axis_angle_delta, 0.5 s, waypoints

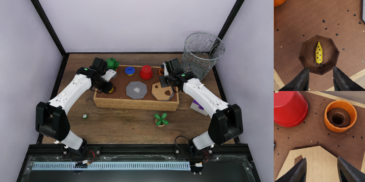R 368 -158 180, 58 16 -80, 27 -96 0, 38. L 329 169 157, 31 -21 -93, -56 -83 0, 30. Camera -177 4 938, 53 0 -85, -1 -100 0

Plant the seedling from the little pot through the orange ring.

right position: -21.3 1.2 -2.2; rotation: 0.07 -0.30 -0.95 9.4; gripper: 3.0
left position: 0.0 0.0 0.0; rotation: 0.61 0.79 0.11 0.1; gripper: 3.0
